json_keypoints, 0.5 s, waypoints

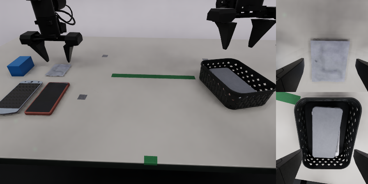R 355 -257 138, -14 -3 -99, 22 -97 0, 79. L 450 307 39, 0 1 -100, 0 -100 -1, 76. Camera -100 10 302, 81 1 -59, 2 -100 1
{"right": {"points": [371.3, -253.5, 256.9, 343.9, -208.9, 138.1, 366.0, -305.4, 138.1]}, "left": {"points": [450.5, 306.2, 158.9, 450.2, 259.2, 38.5, 450.6, 355.4, 39.4]}}

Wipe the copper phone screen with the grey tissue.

{"right": {"points": [371.5, -253.4, 256.9, 343.8, -208.5, 138.1, 366.2, -305.8, 138.1]}, "left": {"points": [454.5, 306.8, 155.8, 454.4, 259.9, 35.3, 454.8, 355.9, 36.2]}}
